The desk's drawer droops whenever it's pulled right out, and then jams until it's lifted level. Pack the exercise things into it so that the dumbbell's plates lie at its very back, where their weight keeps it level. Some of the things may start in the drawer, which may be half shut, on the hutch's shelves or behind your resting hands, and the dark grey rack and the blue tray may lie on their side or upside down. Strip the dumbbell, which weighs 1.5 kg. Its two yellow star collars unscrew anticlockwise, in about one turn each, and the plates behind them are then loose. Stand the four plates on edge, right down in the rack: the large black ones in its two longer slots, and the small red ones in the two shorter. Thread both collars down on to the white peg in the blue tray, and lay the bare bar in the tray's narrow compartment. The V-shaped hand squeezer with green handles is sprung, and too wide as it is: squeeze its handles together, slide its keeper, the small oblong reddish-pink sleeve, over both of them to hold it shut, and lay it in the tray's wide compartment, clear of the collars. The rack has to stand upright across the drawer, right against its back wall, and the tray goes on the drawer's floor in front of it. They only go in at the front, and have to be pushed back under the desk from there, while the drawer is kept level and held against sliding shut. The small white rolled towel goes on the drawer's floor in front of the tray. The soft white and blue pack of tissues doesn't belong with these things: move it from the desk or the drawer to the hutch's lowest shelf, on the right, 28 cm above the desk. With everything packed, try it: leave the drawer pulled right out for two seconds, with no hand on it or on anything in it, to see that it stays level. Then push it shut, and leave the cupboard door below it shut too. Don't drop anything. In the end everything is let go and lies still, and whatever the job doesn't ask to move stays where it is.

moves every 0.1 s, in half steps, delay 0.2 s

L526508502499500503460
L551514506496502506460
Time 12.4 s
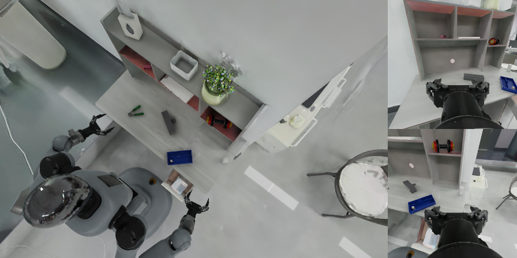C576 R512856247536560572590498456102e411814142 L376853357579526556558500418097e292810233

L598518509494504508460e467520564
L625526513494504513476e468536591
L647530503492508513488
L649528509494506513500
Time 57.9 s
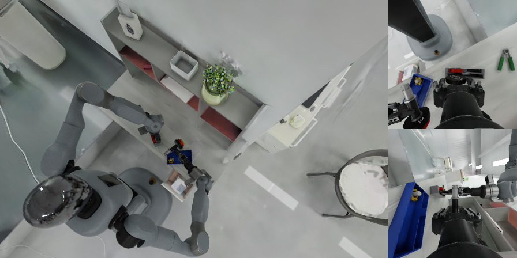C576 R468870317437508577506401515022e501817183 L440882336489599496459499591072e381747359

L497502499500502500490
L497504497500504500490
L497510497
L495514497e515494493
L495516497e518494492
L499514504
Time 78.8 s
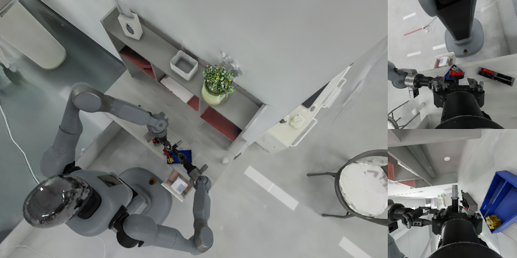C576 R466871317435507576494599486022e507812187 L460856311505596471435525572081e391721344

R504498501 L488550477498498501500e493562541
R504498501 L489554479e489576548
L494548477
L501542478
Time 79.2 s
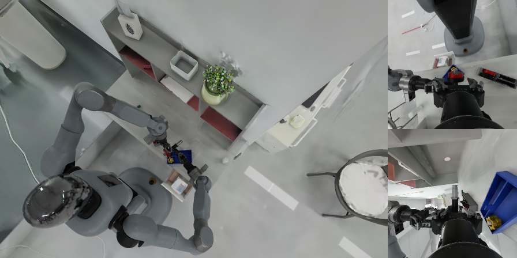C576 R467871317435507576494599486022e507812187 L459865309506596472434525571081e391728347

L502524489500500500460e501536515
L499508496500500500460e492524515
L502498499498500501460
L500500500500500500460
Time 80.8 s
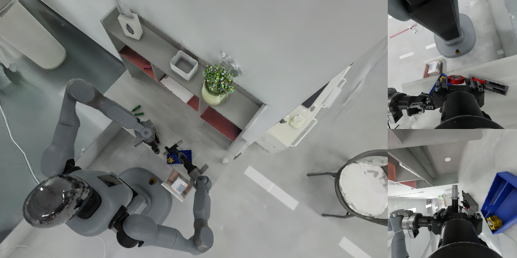C576 R467870317436507576493599486022e507812187 L442872322506599484446517583060e374738358

L491518636519518506490
L470518635519516506490
L464514599513512506490
L471510571508508506490
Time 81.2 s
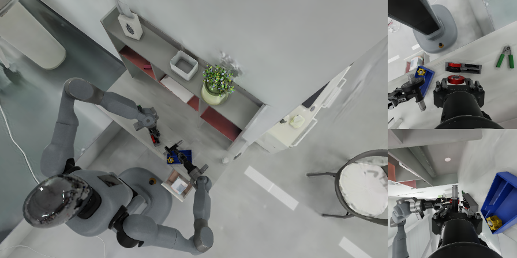C576 R467870317436507576494599486022e507812187 L440876347502600496458505590060e371739360

L487504530503504503490
L493500511e505490496
Le507490496
hold
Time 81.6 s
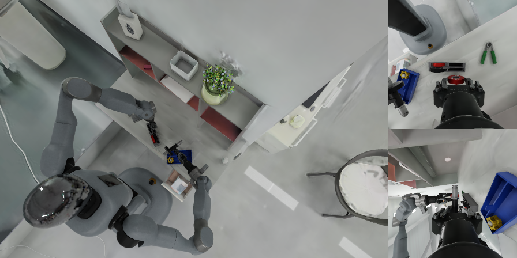C576 R467870317436507576494599486022e507812187 L436877355499600499460500592060e369740361

hold
hold
hold
hold
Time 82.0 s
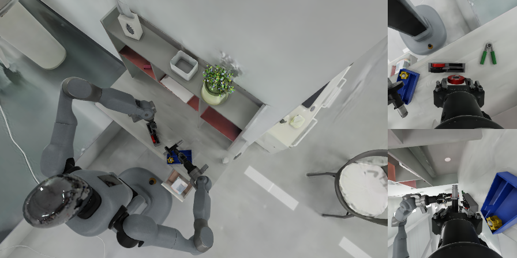C576 R467870317436507576494599486022e507812187 L436877356499600500460500592060e369739360

hold
L485500492501502497490
L468500486
L449502479501500497490e473476496
L446502478e473472494
L460514482
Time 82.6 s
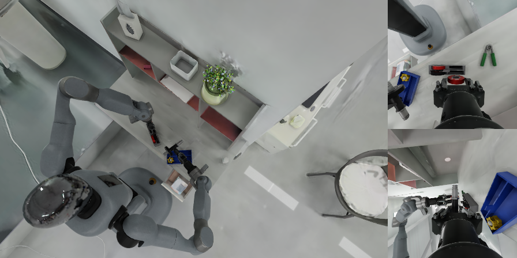C576 R467870317436507576494599486022e507812187 L431877354501600501460500592060e366738360

L479528488
L492534496
L493536498
L499530503e525506498
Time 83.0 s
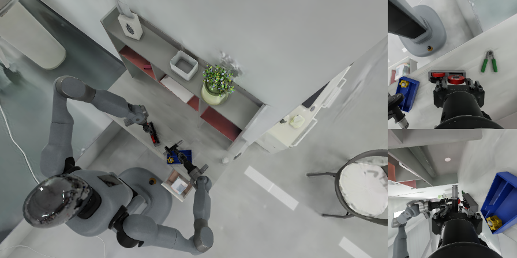C576 R467870317436507576494599486022e507812187 L426882351501600501461500592060e365737360

L499524503e526500495
L499520504
L499520503
L498514501
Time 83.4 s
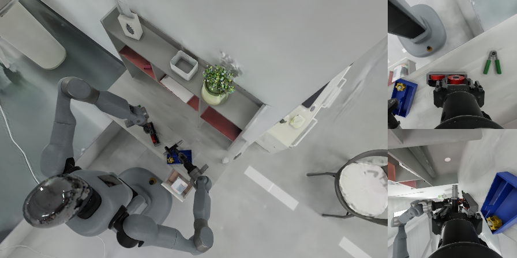C576 R467870317436507576494599486022e507812187 L426886351502600501461500592060e368739360

L498506501
L498504501
L498504501
L498504501
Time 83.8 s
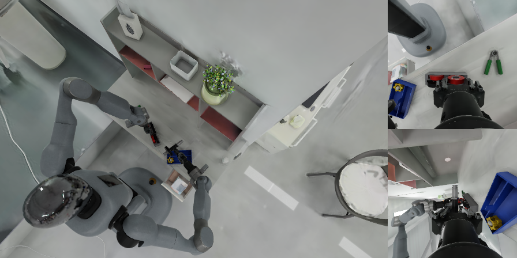C576 R467870317436507576494599486022e507812187 L426888351501600501461500592060e369740361

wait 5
L497508499
L497518499
L497514499500500500514
L498504501500500500507
L500500500500500500505
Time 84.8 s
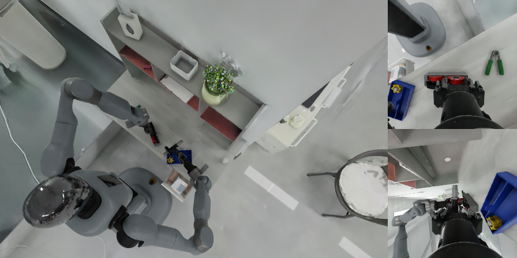C576 R467870317436507576494599486022e507812187 L426890351501600501461500592061e369741361

hold
hold
hold
hold
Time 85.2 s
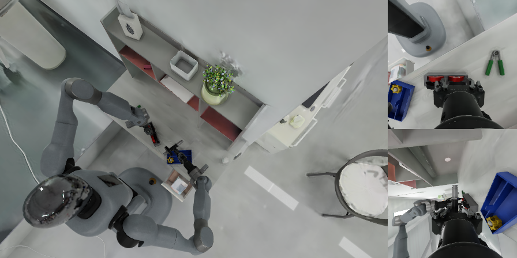C576 R467871317436507576494599486022e507812187 L426890351502600501461500592067e369740361

hold
L498480501
L497460499
L508440493499498498524
L515430482499496496524
L548432454496490495516e508454480
L570440428492484494500e532468481
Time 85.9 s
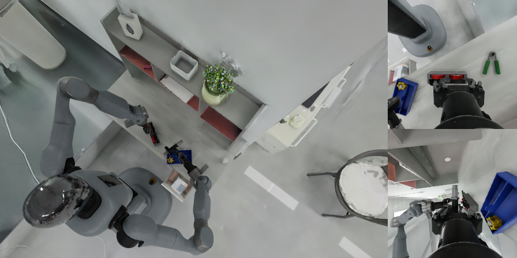C576 R467871317436507576494599486022e507812187 L427879350502600500459501591087e368735359

L583434421489484493500
L577424429487482494500
L581422433486484496500
L581426434485484499500
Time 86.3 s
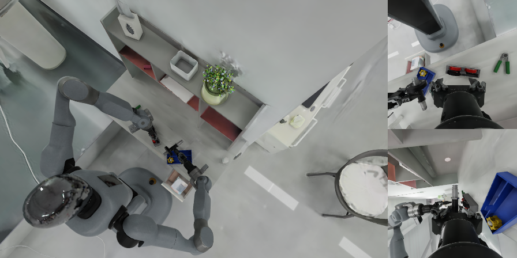C576 R467871317436507576494599486022e507812187 L441866334506600492447510584090e373729355

L583452432480484503500e540512493
L584476429476486504500e546542504
L566496444478488503500
L550500462485492501500
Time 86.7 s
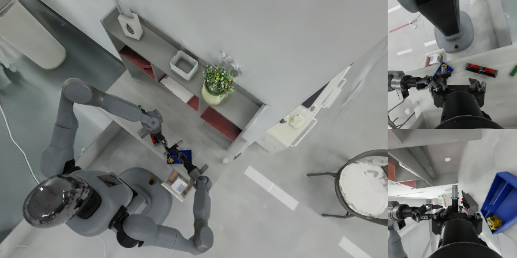C576 R467871317436507576494599486022e507812187 L457856318505597477437521575090e380727352

L525500485494496500500
L509498495e499518509
Le492516509
hold
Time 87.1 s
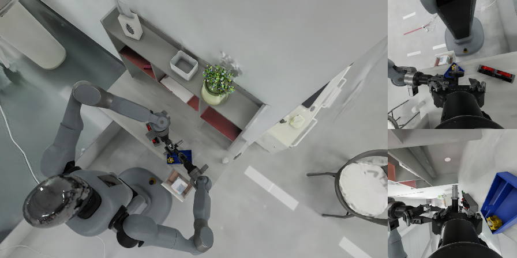C576 R467871317436507576494599486022e507812187 L463856313505596472435525572090e385732352

hold
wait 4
L497520497
L495540491
L492552482
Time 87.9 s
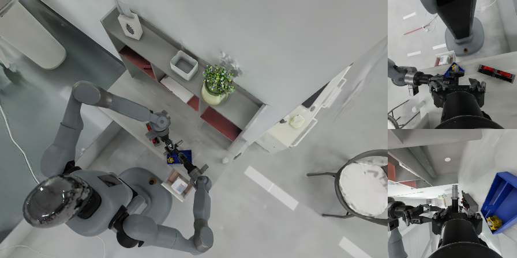C576 R467871317436507576494599486022e507812187 L463857314506596472435525571090e385736354

L493554479e505558515
L495550480e503562516
L500544481
L503522490498500501460
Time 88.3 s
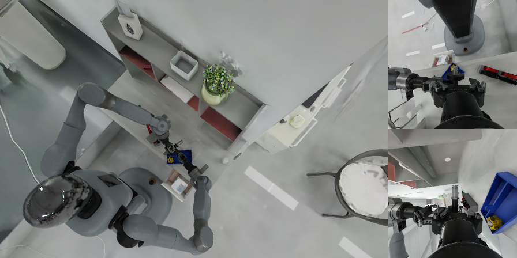C576 R467871317436507576494599486022e507812187 L462868310505596472435525571090e386743355

L501506496498500501460
L500500500500500500460
L499500498500500500460
L500500500500500500460
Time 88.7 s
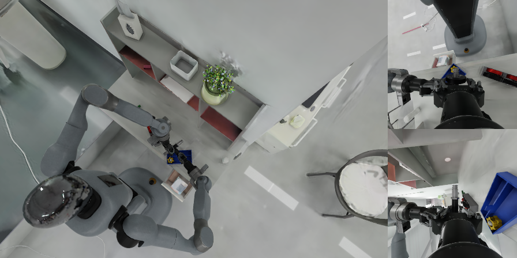C576 R467870317436507576494599486022e507812187 L462871309505596471434525571072e387747356

L500500500500500500460
L485498486
L471494476
L456490462e471504514
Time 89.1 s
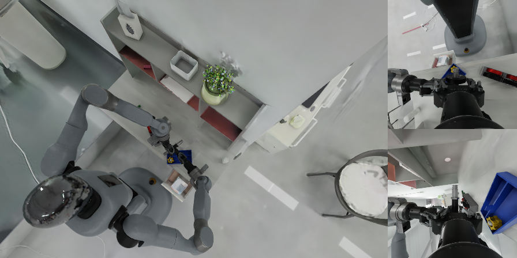C576 R467871317435507576494599486022e507812187 L462871309506596471434525571072e386747357

L450488458e467508515
L444488464500504500490
L443486475502506499490
L440486529511512496490
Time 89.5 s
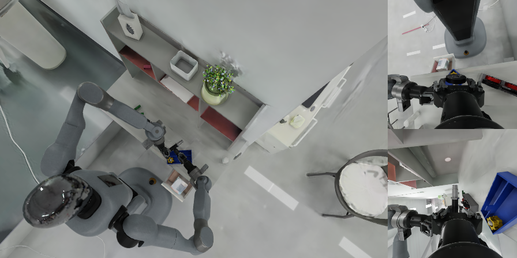C576 R467870317436506576493599486022e507812187 L453869303506596472434525571072e379746359

L436486574519518494490
L459502605520518495490e430500517
L484516609516520499490e454520514
L501528620515516501490
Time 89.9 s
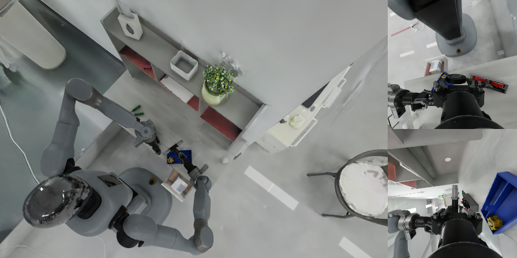C576 R467870317436506576493599486022e507812187 L442868316506598483444518581072e370744361

L508532628515516501490
L485528625516516505490
L463520620515514508490
L464512588511510507490
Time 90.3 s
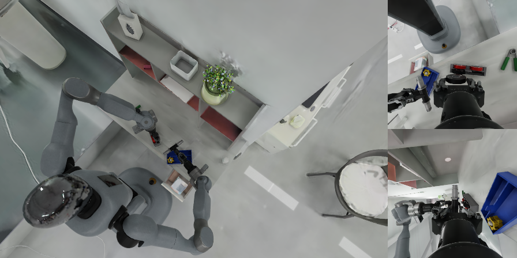C576 R467870317436506576493599486022e507812187 L441874341503600494456507589072e364747363

L471508563508506506490
L486502526e505480496
L494500508e509480495
L504494501
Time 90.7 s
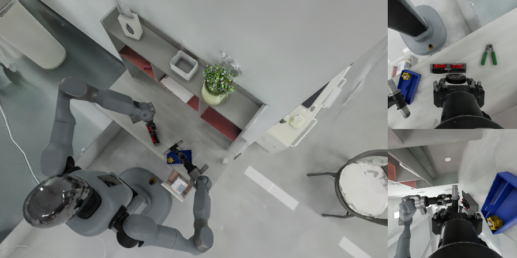C576 R467870317436507576493599486022e507812187 L434877355499600500461500592072e361747364

L504496501
L504496501
L503496501
L503496501
L503496501
L503496501
L503496501
L503496501
L502496499
hold
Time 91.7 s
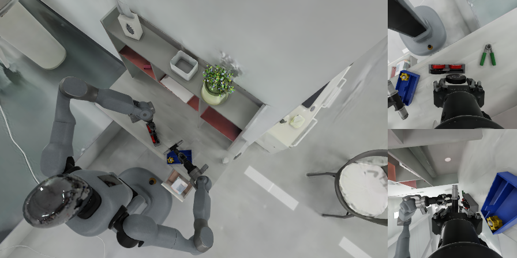C576 R467870317436507576493599486022e507812187 L435876355499600500461499592072e362746363

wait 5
L492508496499500503490
L483514493497498505490
L481522494496498506490e527486493
L486528496e537482490
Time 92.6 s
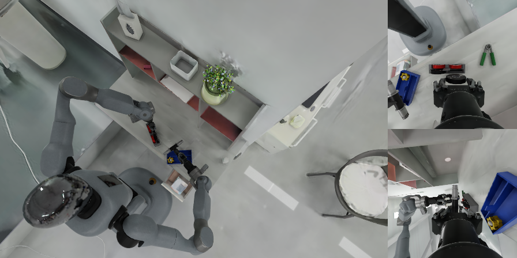C576 R467870317436507576493599486022e507812187 L434877354498600499460500592072e363745363

L495524504
L497524505
L498524501e529496492
L497524499e537490490
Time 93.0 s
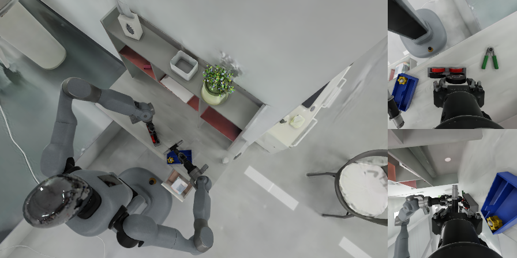C576 R467870317436507576493599486022e507812187 L432882354496600498460500592072e368743362

L499518504
L499518504
L499512503
L498506501e515494495
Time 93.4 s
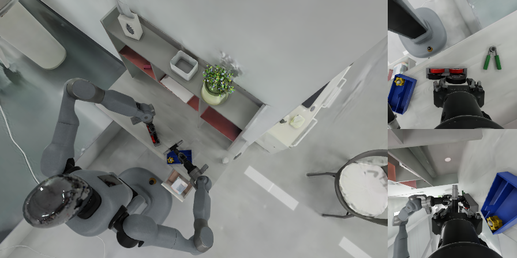C576 R467870317436507576493599486022e507812187 L432886354496600498460500592072e372743360

Le515492495
hold
hold
hold
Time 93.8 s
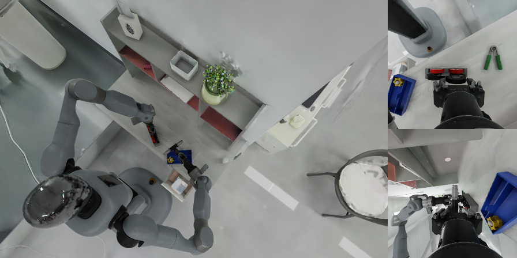C576 R467870317436507576493599486022e507812188 L432886354496600498460500592072e374743360

hold
R500504500509490490490 L500512500
R501506497516478480490 L500526500
R509508501523464469490e529482579 L499522498501500502514e529500492
R513510500530454458490 L499508498501500502507e530486488
R518512504533452455490 L501498502500502500505
